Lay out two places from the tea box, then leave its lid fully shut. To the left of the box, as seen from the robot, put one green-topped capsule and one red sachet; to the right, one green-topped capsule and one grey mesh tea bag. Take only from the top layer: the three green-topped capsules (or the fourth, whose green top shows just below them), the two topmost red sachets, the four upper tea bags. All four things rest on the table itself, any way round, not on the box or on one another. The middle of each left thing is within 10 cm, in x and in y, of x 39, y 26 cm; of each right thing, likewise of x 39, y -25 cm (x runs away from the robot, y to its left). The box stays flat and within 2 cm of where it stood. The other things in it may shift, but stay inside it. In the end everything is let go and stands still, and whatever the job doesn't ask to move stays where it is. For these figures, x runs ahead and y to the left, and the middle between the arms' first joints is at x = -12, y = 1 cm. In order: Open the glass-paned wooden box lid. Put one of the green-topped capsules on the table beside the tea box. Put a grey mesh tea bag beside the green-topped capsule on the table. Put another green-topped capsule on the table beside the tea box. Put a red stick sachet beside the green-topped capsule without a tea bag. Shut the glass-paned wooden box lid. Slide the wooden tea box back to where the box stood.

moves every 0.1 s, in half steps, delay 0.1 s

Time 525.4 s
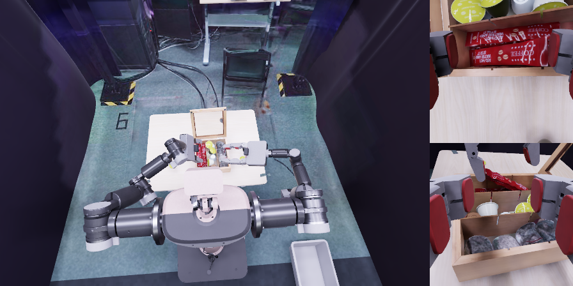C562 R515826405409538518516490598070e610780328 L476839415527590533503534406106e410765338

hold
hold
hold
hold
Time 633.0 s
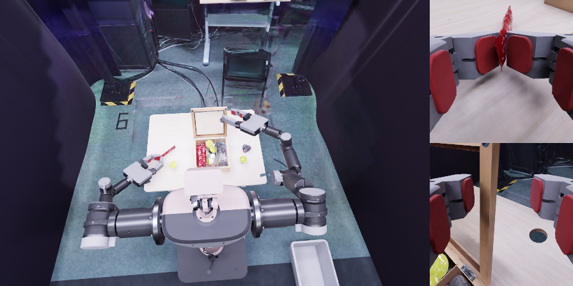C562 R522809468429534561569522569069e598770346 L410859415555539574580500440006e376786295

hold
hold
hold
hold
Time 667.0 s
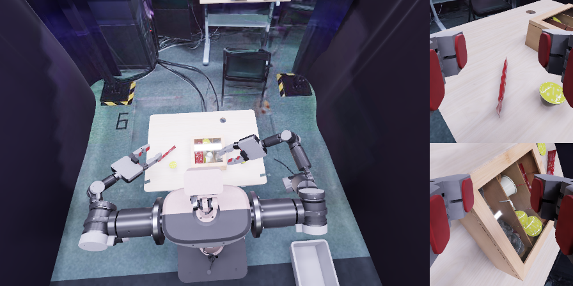C562 R516829400425567501441433544072e611769344 L406826410555538574580500440086e373786279

hold
hold
R512490499488514503500 L531500516501518518481
R526478498476526504500 L564500532499534538481
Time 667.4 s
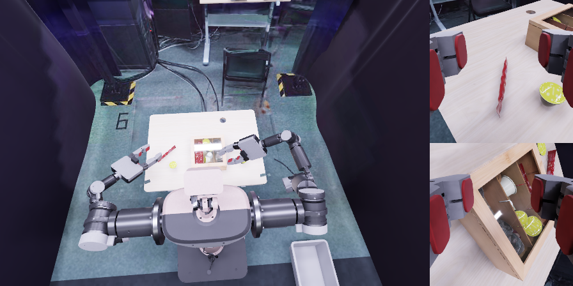C562 R516828401425566502442433546071e612769344 L406826410555540573579502439076e372785281

R532474498474530504500 L578496539501540546500
R532474498474530504500 L576496539503540546500
R530476498474528504500 L576498539501540544500
R530476500474528504500 L576500539501540544500
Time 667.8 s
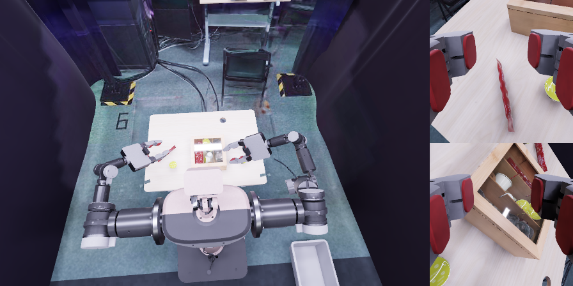C562 R522822401423564506458443570070e616770340 L421827418558559557554524419066e367782302

R532474500474530504500 L572510539503536540500
R532474498474530504500 L568522535502532536500
R530476498474528504500 L558538530500526530500
R530474500476528504500 L554554528500522524500
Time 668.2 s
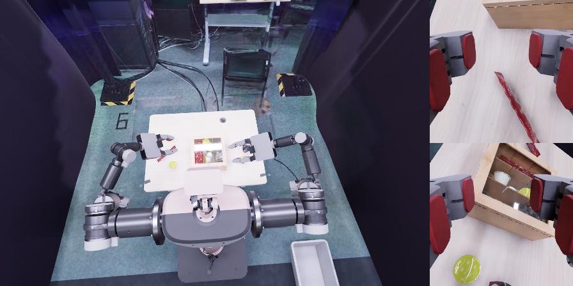C562 R528817401423563510478458588069e620771337 L435832425550575543524536410066e371773324

R530474500476530504500 L551564523501520522500
R530476498474530504500 L547560521501516520500
R532474498474530506500 L539556515501512512500
R532474500474528504500e503504490 L532546508500506506500
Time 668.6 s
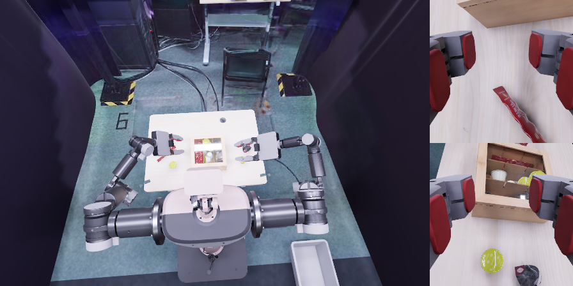C562 R536810401423562516503479598071e623771333 L447846430544582537505539408066e382768335

R518486499486516501500e496502498 L528542504
R502494502 L528536502
L522526499
L520516499
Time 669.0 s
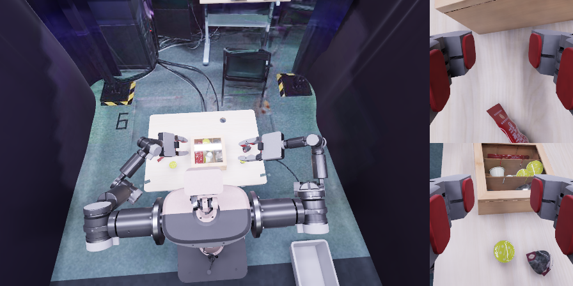C562 R539809401425563517510486598071e624771332 L450853431542583536504538408066e387768337

L518508499
L514502497
L510500495
L509500491500498500500
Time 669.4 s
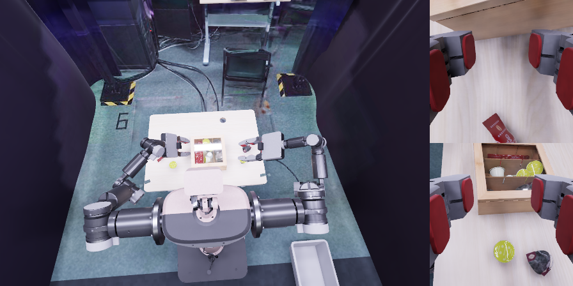C562 R539809401425563517510486598071e624771332 L453855431542583536503538408066e390768337

L509500491
L509500491500498500500
L507500490
L509502489500498500500
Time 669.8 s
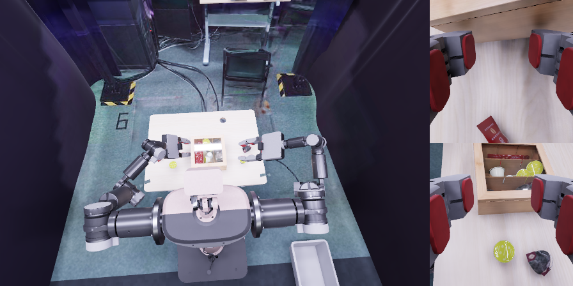C562 R539809401425563517510486598069e624771332 L455855429541583537505539408066e390770335

L509502491
L509500491500498500500
L507500490
L507500490500496500500
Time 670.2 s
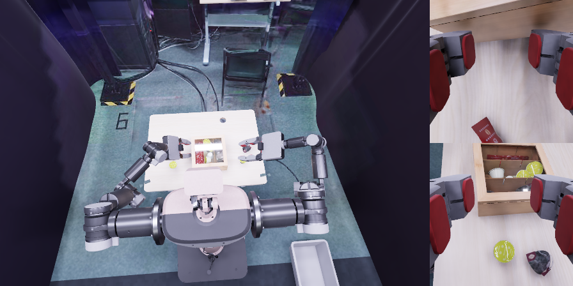C562 R539809401425563517510486598069e624771332 L456855427540583538506539408066e391772333

L509500491
L509502489
L507502490500498500500
L509500491
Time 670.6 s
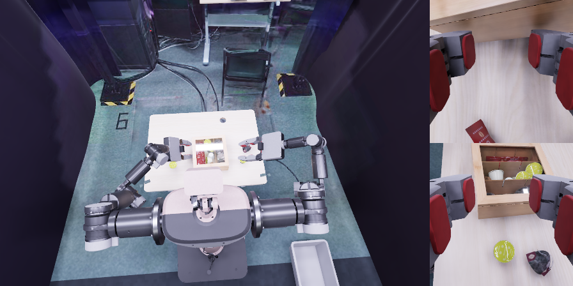C562 R539809401425563517510486598070e624771332 L457855425540583539508539408066e391774331

L507500492
L502500496
hold
hold
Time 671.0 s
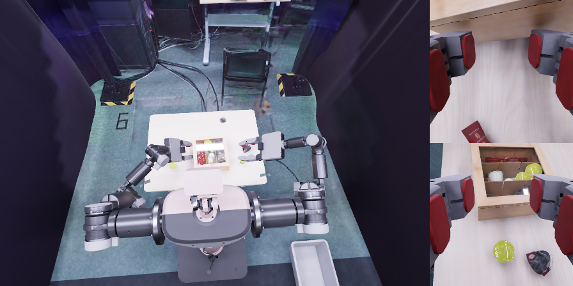C562 R539809401425563517510486598071e624771332 L458855424539583539508539408066e392775330

hold
hold
hold
hold
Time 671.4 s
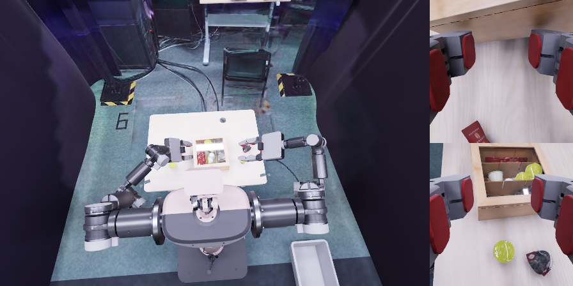C562 R539809401425563517510486598072e624771332 L458855424539583539508539408066e392775330

hold
hold
hold
hold
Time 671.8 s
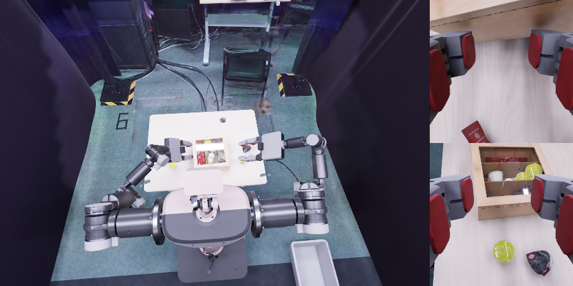C562 R539809401425563517510486598070e624771332 L458855424539583539508539408066e392775330

hold
hold
hold
hold
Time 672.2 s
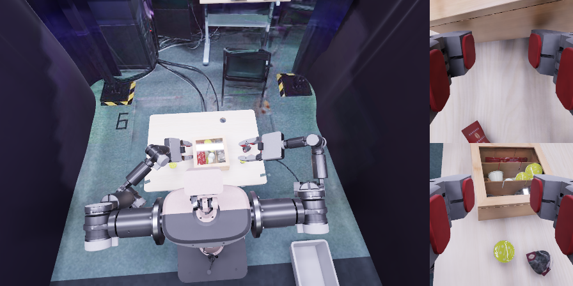C562 R539809401425563517510486598069e624771332 L458855424539583539508539408066e392775330

hold
hold
hold
hold
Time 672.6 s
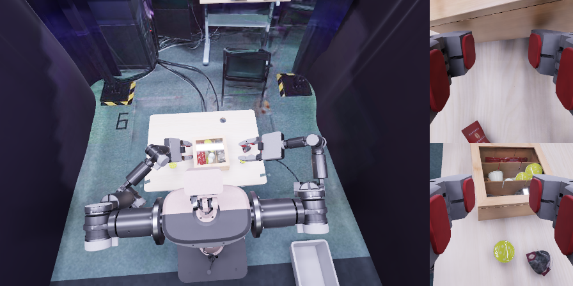C562 R539809401425563517510486598070e624771332 L458855424539583539508539408066e392775330

hold
hold
hold
hold
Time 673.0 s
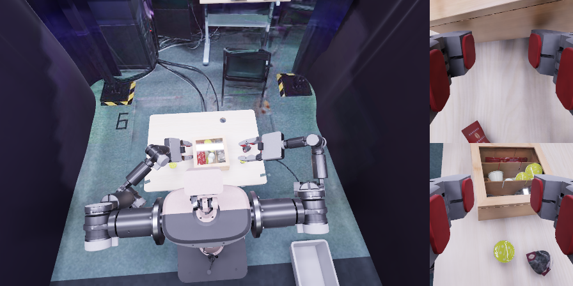C562 R539809401425563517510486598071e624771332 L458855424539583539508539408066e392775330

hold
hold
hold
hold
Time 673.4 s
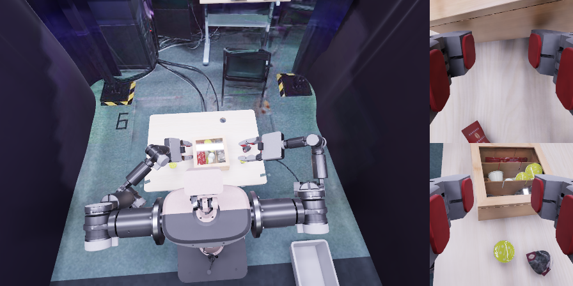C562 R539809401425563517510486598071e624771332 L458855424539583539508539408066e392775330

hold
hold
hold
hold
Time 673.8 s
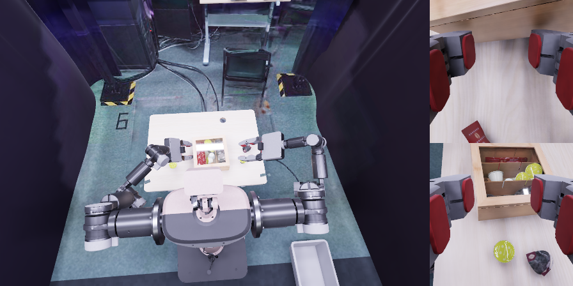C562 R539809401425563517510486598069e624771332 L458855424539583539508539408066e392775330

hold
hold
hold
hold
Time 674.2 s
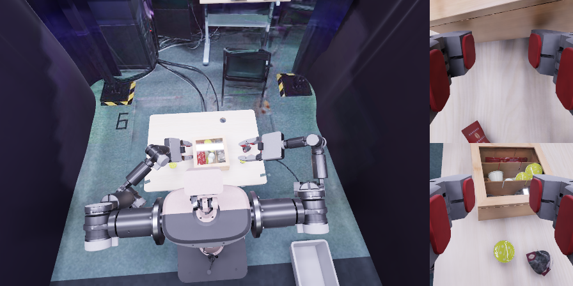C562 R539809401425563517510486598071e624771332 L458855424539583539508539408066e392775330

hold
hold
hold
hold
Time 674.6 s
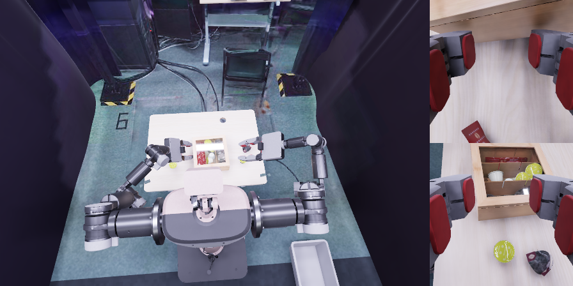C562 R539809401425563517510486598070e624771332 L458855424539583539508539408066e392775330

hold
hold
hold
hold
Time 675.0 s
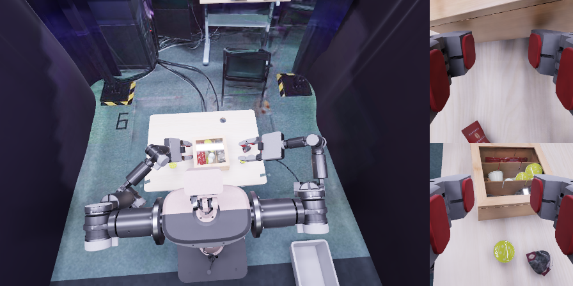C562 R539809401425563517510486598071e624771332 L458855424539583539508539408066e392775330

hold
hold
hold
hold
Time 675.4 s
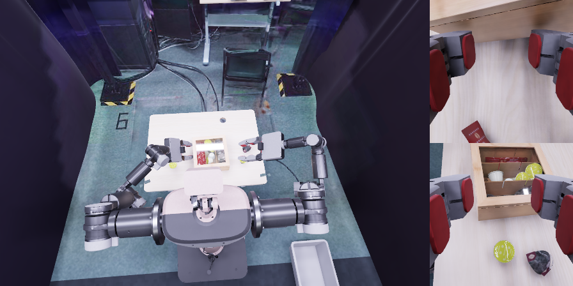C562 R539809401425563517510486598071e624771332 L458855424539583539508539408066e392775330

hold
hold
hold
hold
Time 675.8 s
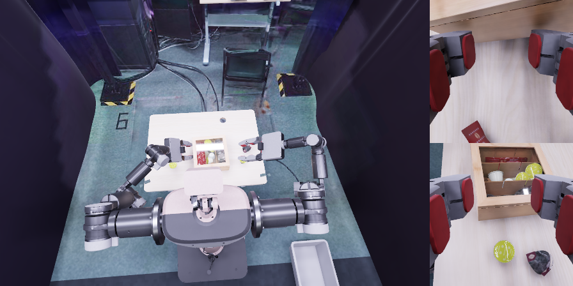C562 R539809401425563517510486598068e624771332 L458855424539583539508539408066e392775330

hold
hold
hold
hold
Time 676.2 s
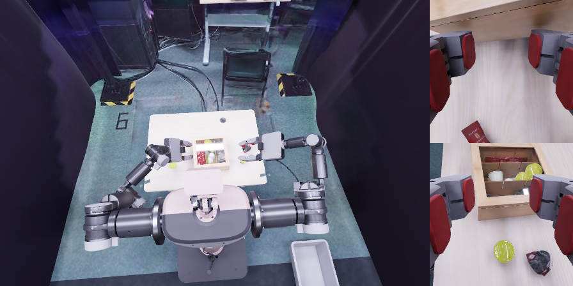C562 R539809401425563517510486598069e624771332 L458855424539583539508539408066e392775330

hold
hold
hold
hold
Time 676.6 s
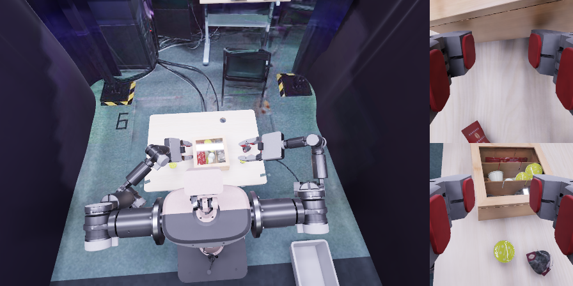C562 R539809401425563517510486598070e624771332 L458855424539583539508539408066e392775330

hold
hold
hold
hold
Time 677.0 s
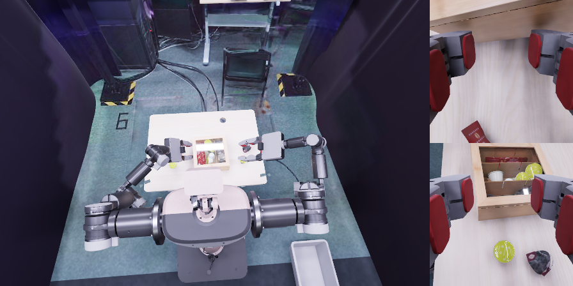C562 R539809401425563517510486598072e624771332 L458855424539583539508539408066e392775330

hold
hold
hold
hold
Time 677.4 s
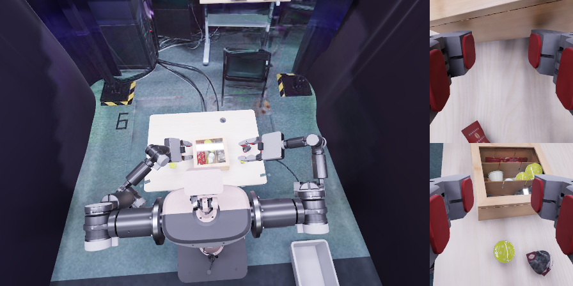C562 R539809401425563517510486598069e624771332 L458855424539583539508539408066e392775330

hold
hold
hold
hold
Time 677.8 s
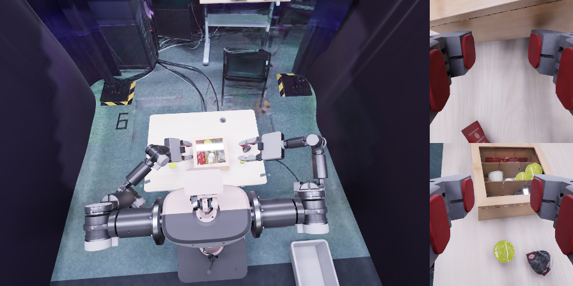C562 R539809401425563517510486598069e624771332 L458855424539583539508539408066e392775330

hold
hold
hold
hold
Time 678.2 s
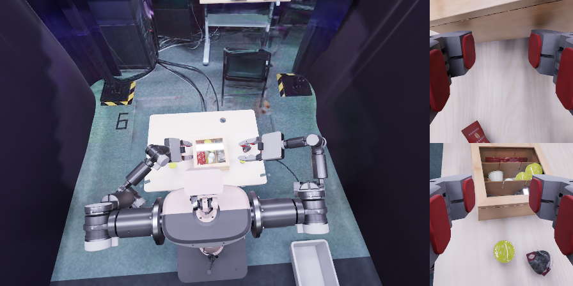C562 R539809401425563517510486598070e624771332 L458855424539583539508539408066e392775330

hold
hold
hold
hold
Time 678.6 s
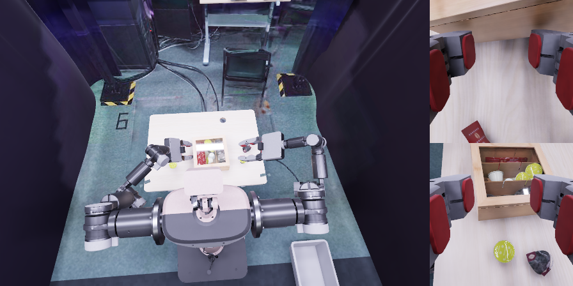C562 R539809401425563517510486598071e624771332 L458855424539583539508539408066e392775330

hold
hold
hold
hold
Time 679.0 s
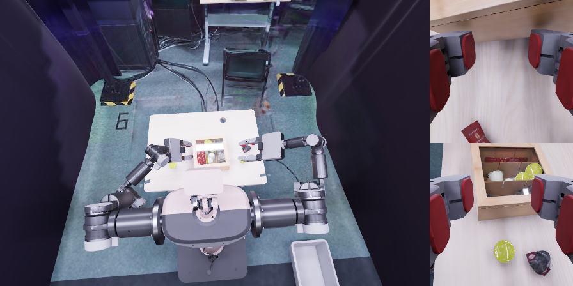C562 R539809401425563517510486598071e624771332 L458855424539583539508539408066e392775330

hold
hold
hold
hold
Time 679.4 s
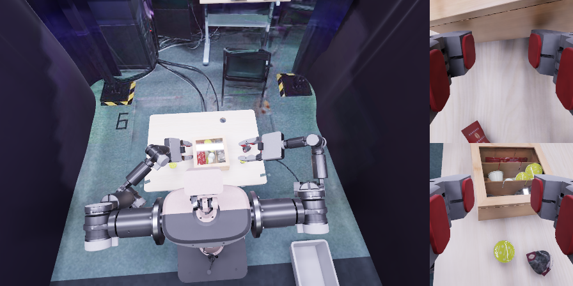C562 R539809401425563517510486598068e624771332 L458855424539583539508539408066e392775330

L504500498500498500500
L506500494
L509502493
L509502493
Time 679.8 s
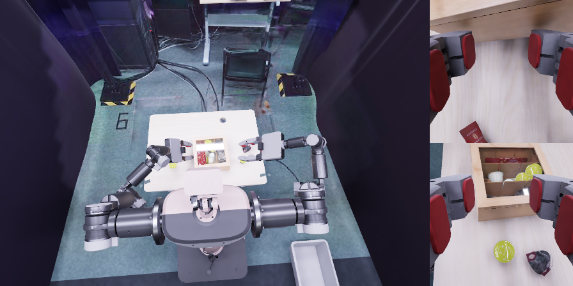C562 R539809401425563517510486598069e624771332 L459855424539583539509539408066e392776329

L509500493500498500500
L509500493
L511500493
L511500493500498500500
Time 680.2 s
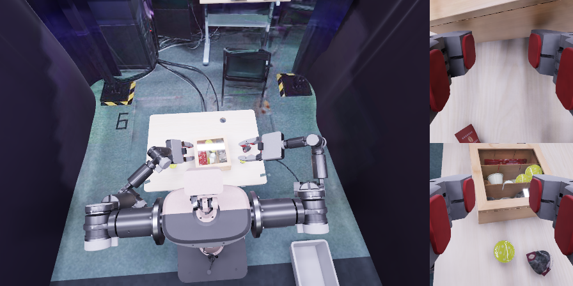C562 R539809401425563517510486598070e624771332 L461855422539583540510539408066e394777328

L504500494
hold
L486490497
L472478494
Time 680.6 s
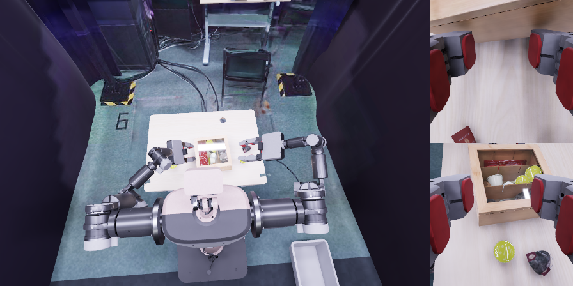C562 R539809401425563517510486598072e624771332 L462854421539583540510539408066e394777327

L466466492
L465458490
L463442486
L463430484
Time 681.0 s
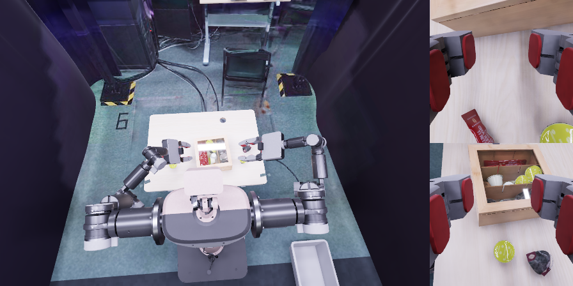C562 R539809401425563517510486598070e624771332 L456846418539583539510539408066e389777327

L463424484
L463424486
L459418487
L459414489
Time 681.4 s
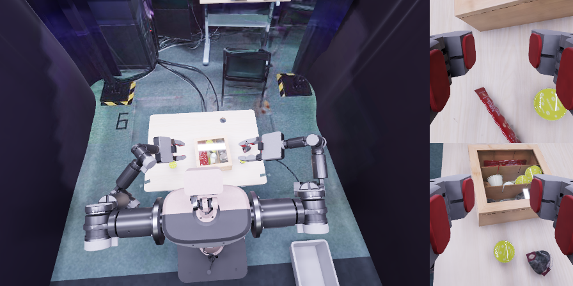C562 R539809401425563517510486598069e624771332 L448831414539584539510538408066e383775328

L457410489e462464526
L457408489e462458528
L472446496
L492484503
